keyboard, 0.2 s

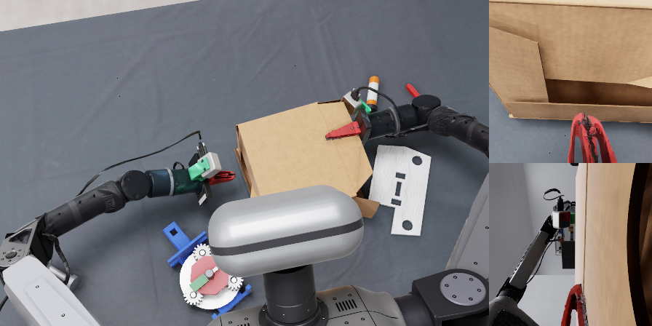R 192 1147 512, -97 0 -26, 0 100 0, 3. L -35 1207 443, 87 41 26, 29 -2 -96, 0. Camera 1287, 0 93 37, 100 0 0

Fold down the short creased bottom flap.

R> x3 L> a13 r16 s36 e1 j2
